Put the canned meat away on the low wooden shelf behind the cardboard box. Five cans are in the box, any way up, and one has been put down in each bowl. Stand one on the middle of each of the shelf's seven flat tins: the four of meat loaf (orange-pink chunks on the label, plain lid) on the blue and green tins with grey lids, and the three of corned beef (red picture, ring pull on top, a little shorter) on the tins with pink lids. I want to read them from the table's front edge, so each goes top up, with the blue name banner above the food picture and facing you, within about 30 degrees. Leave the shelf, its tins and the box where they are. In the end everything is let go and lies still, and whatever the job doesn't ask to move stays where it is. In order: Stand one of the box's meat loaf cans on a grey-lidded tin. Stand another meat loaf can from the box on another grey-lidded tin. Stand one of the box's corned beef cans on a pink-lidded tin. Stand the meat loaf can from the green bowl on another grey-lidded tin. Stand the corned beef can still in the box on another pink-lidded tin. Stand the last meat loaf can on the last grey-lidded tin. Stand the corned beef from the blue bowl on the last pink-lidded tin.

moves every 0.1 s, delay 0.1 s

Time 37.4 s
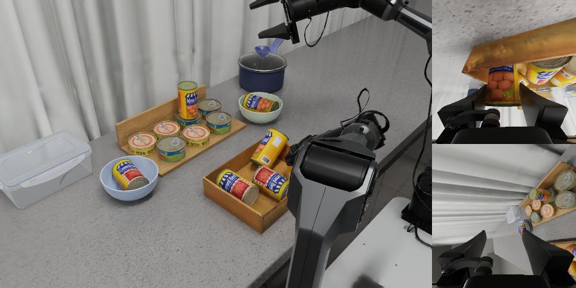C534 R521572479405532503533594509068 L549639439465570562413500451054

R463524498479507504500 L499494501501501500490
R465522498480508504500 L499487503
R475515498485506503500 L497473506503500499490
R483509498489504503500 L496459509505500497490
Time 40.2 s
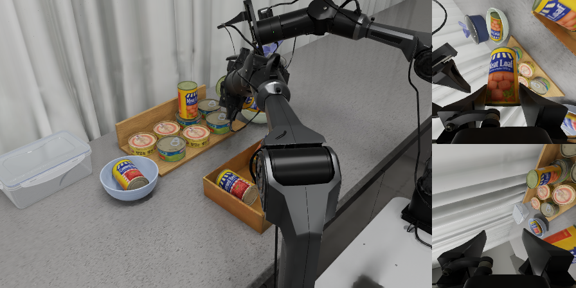C534 R504584478404529504527593477068 L508605461477555580478577441054

L482448518526496488490
L477446517527495488490
L476445516529495488490
L482445514528496489490
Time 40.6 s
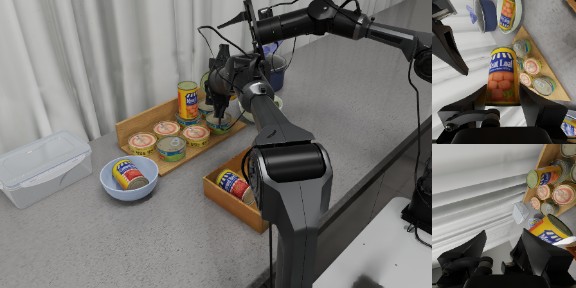C534 R504584478404529504527593477068 L498603464476549583492585447054

L482444512528496490490
L484444510527496491490
L485443510527496492490
L487442508526496493490
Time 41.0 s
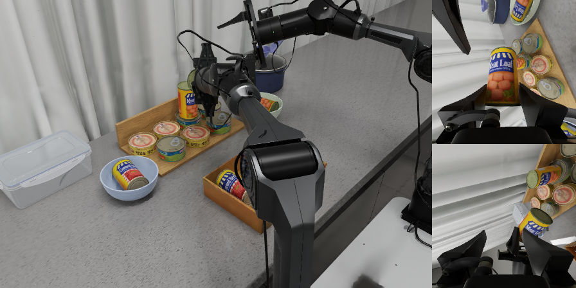C534 R504584478404529504527593477068 L491602467474544586504590456054

L490442507525497495490
L493442506524498496490
L494442506524499496490
L494442505524499496490
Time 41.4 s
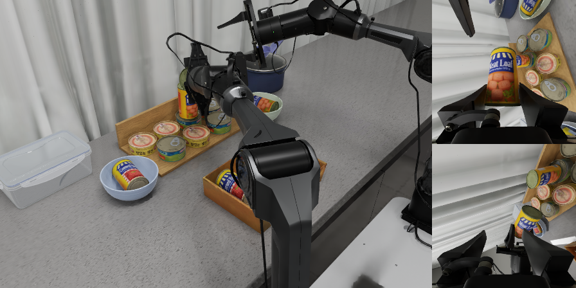C534 R504584478404529504527593477068 L487601468472540587510592461054

L494442505524498497490
L493442504523498498490
L496442503522498499490
L498443503521499500490
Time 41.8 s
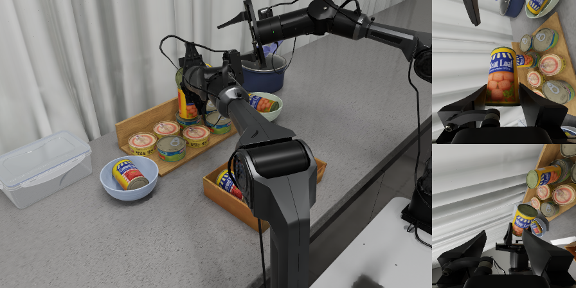C534 R504584478404529504527593477068 L484601468472538588515592465054

L500443503521500500490
L501443503521500501490
L501443502520500501490
L501443502520500501490
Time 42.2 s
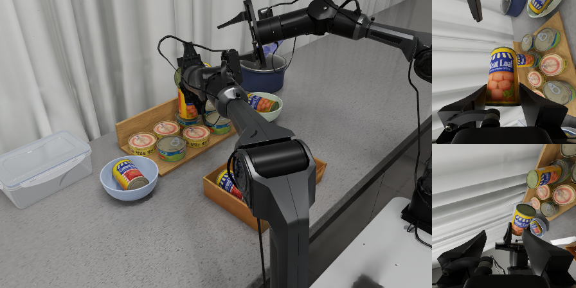C534 R504584478404529504527593477068 L484600469472537589516593467054

L501450501518500501490
L501461500514500502490
L500473500510500502490
L500485500506500502490
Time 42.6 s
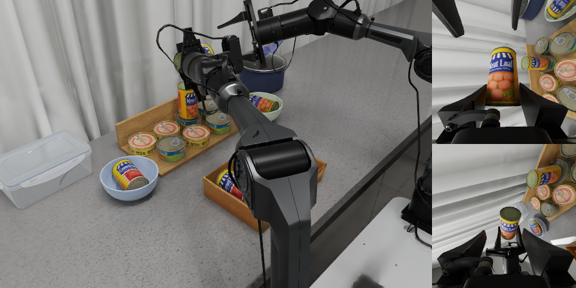C534 R504584478404529504527593477068 L484590470472525592516596479054

L500494500503500501490
L500499500
L500501500
L500502500
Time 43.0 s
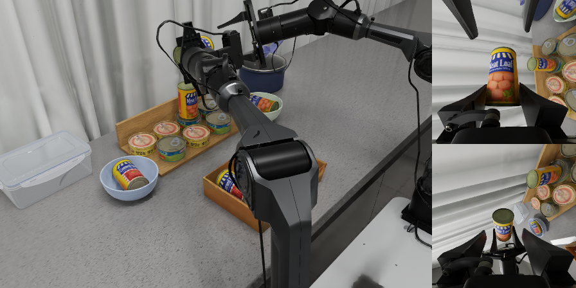C534 R504584478404529504527593477068 L484586470471521593515597483054

L500502500
L500502500
L500502500
L500502500
L500502500
L500502500
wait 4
R494502501500501502500
R488504501501502504500
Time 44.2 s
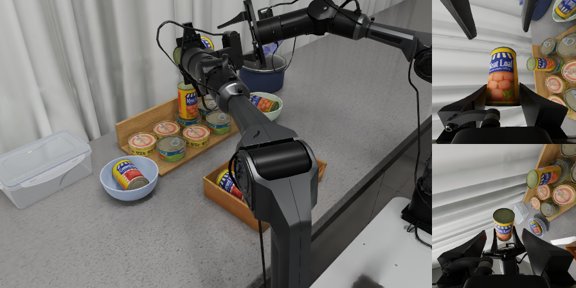C534 R504584478404529504527593477068 L484587470471521593515597483054

R478506503501502504500
R473507504501503503500
R472508505500502502500
R480504505
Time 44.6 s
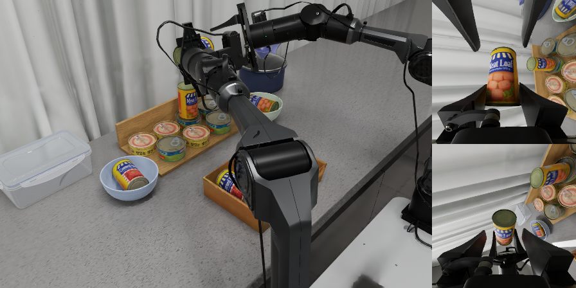C534 R499586477404526505525595479068 L484587470471521593515597483054

R484502505
R486500505
R486500504
R487500504
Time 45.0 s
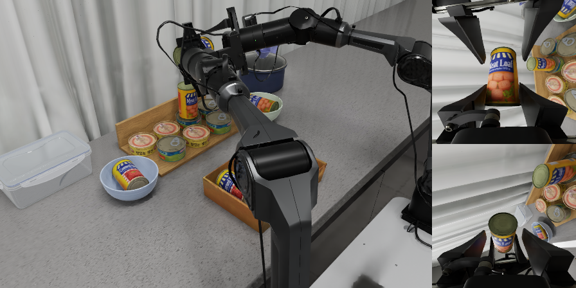C534 R494588478404526505524595479068 L484587470471521593515597483054

R488499503
R492498503
R492498503500502502500
R491497503500502502500
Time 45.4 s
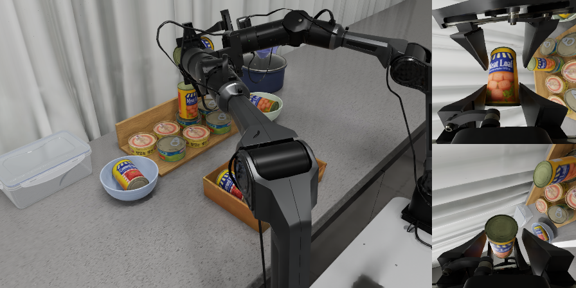C534 R491589477404527505525594478068 L484587470471521593515597483054

R492497504500502502500
R494496503500502502500
R497495504500502502500
R498494503500502502500
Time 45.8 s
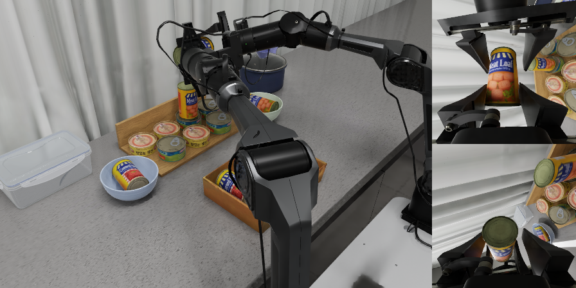C534 R489590477404527505525594478068 L484587470471521593515597483054

R498494503501502502500
R498495503501502502500
R499495503
R499497502
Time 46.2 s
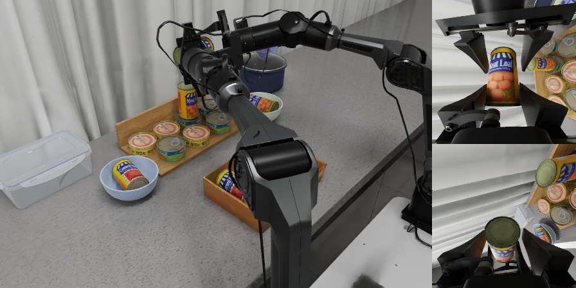C534 R488589478403526506524595478068 L484587470471521593515597483054

hold
hold
hold
hold
R500500500500500500460
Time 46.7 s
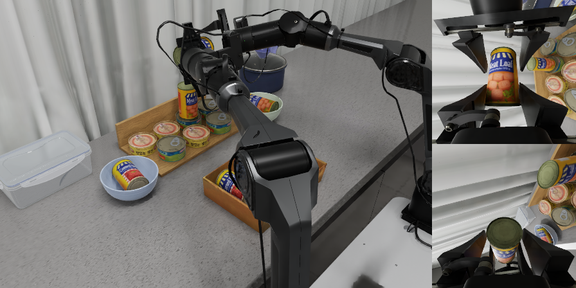C534 R488589478403525507523595478068 L484587470471521593515597483054

R500500500500500500460
R500500500500500500460
R500500500500500500460
R500500500500500500460
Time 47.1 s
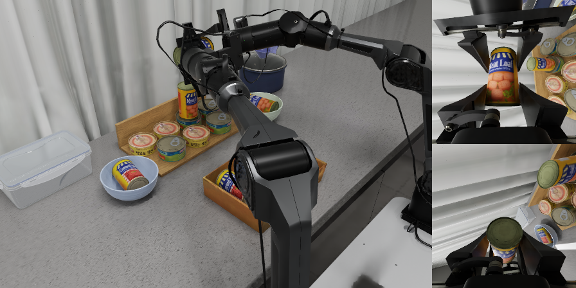C534 R488589478403525507523595478054 L484587470471521593515597483054

hold
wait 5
R495495505504502502490 L500500500500500500515
R490490511507504503490 L500500500500500500515
R486484518514507504490 L500500500500500500512
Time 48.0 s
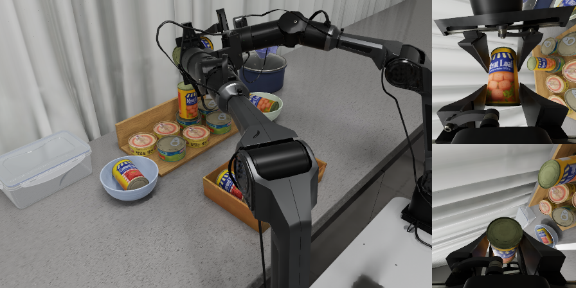C534 R487589479403525507523595480054 L484586470471520593515598483061

R485476524519509506490 L500504501
R489481523523509503490 L502506494497500499500
R493486521525508500490 L504508488496500498500
R499491517525506497490 L507511477495500498500
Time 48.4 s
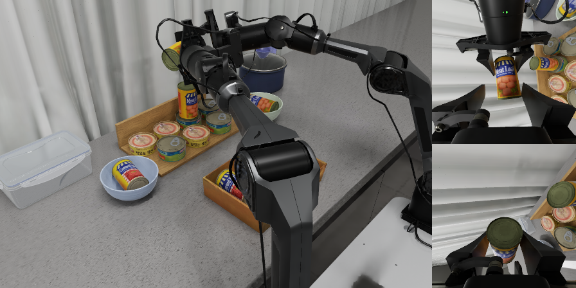C534 R481590485405524517524597497054 L484584468471519594514598485067

R504494516525505495490 L510515469493500498500
R509493514523503494490 L518523470489503501500
R512492513522502494490 L526530475485505504500
R512491510518502495490 L525533484484506505500
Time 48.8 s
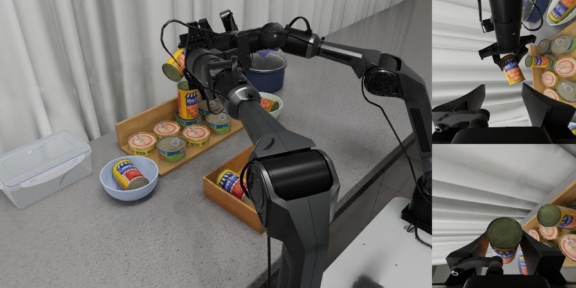C534 R481596489408530525535592519054 L488583458471521593513597482067

R516492512519502494490 L528540489481507507500
R520489514521502492490 L529544490478508510500
R518482511517501496490 L523540493481507507500
R521478513518501495490 L523542492479507508500
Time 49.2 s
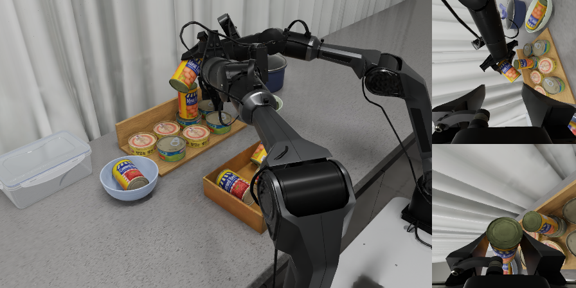C534 R484603491413539529547582533054 L497588453476532592503595468067

R525478516521501494490 L525546490478508510500
R521476514518501497490 L520542492481507508500
R522478516519502495490 L520544490480508509500
R523480518520502494490 L524547488478509510500
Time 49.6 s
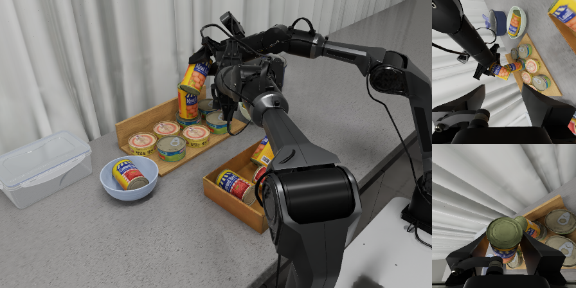C534 R488605494417544533555570545054 L505594449480542588491589455067

R520479515517501496490 L520542490480507508500
R519481518519501495490 L520545488479507509500
R518483520522501494490 L522548485477508510500
R515481516519501496490 L517544487479507508500
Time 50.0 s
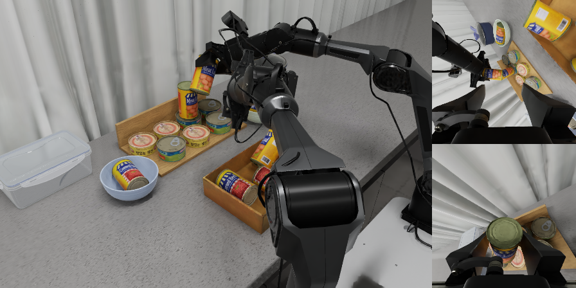C534 R493607498422548539562557555054 L512601446484552584479581445067

R512484519520500496490 L518546485478508510500
R510485521523500495490 L521549483476509511500
R508483518519500497490 L517545485479507509500
R503486521522499497490 L517547482478508511500
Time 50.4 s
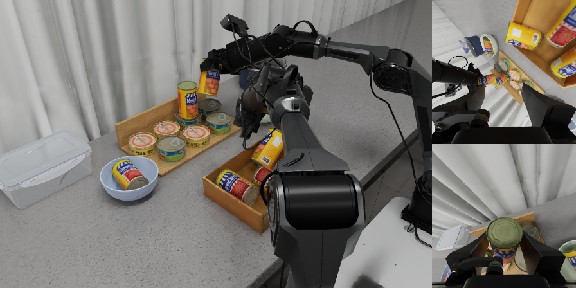C534 R496611503427550546567540563054 L520607442486562577467570437067

R499492523524498496490 L519550479475509513500
R494500528528497494490 L522554475472511515500
R492505530529496493490 L522555473471511516500
R492502528525496495490 L521557472470511517500
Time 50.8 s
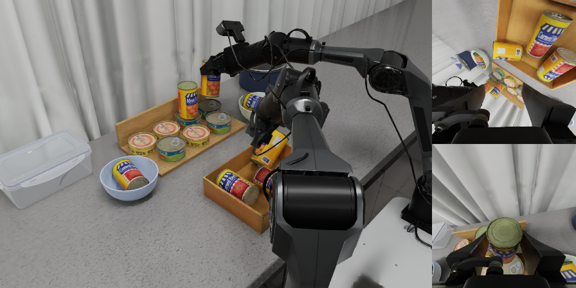C534 R495615509430547554567519571054 L528614436488572569452556432067

R494496523521496497490 L519557472470510517500
R497487515515497501490 L510550476475507514500
R499479508511498503490 L506546477477505514500
R501475504508499504490 L504543478478504514500
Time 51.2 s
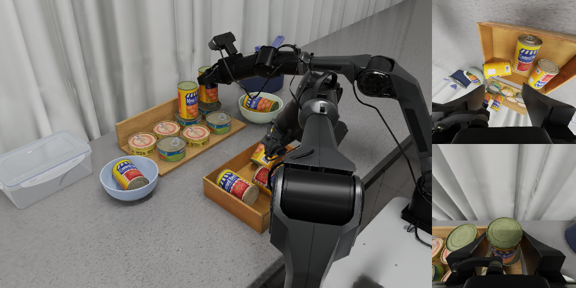C534 R493622516431543558565502576054 L536621431487581558439539431067

R501474503506499504490 L503543478478504514500
R501475502505499504490 L500541479479503513500
R501475502506498504490 L497537481481502512500
R501477502505499504490 L495535481482502512500
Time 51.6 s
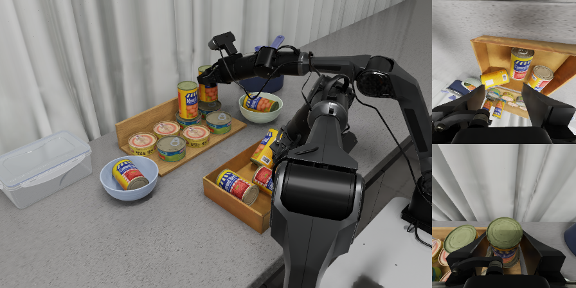C534 R493621516431542559565501576054 L541626428485584551433530432067

R502480501504499503490 L494533481482502512500
R503484501503500502490 L493533481482501512500
R502489500 L493533481482501512500
R501495500 L493532481483501512500
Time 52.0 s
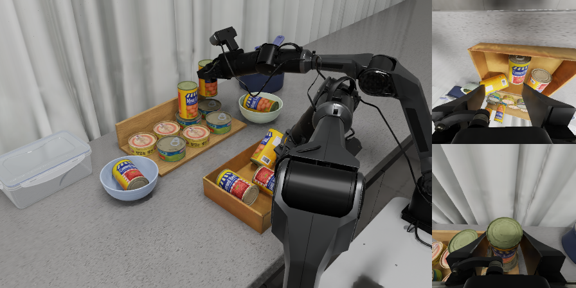C534 R493617517429538560564500576054 L543628427484586548430524433067

L491529482484500512500
L489527483485500511500
L487526484485499510500
L487526485486499510500
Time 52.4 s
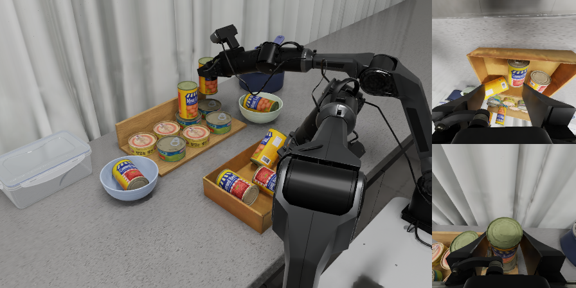C534 R493616517429537560565500576054 L544630426483587546428521434067

L487525485486498510500
L487525485486498510500
L488521486488498508500
L490514488492499506500
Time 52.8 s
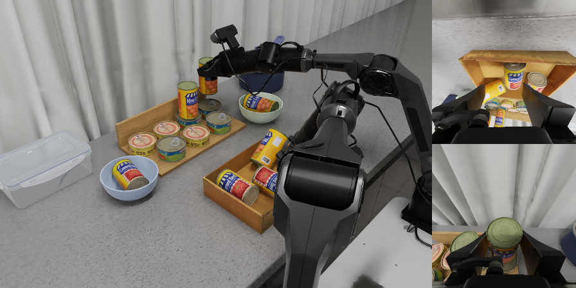C534 R493616517429537560565500576054 L543633424479589541427514433067

L493508491495499504500
L496504494497499502500
L498502497
hold
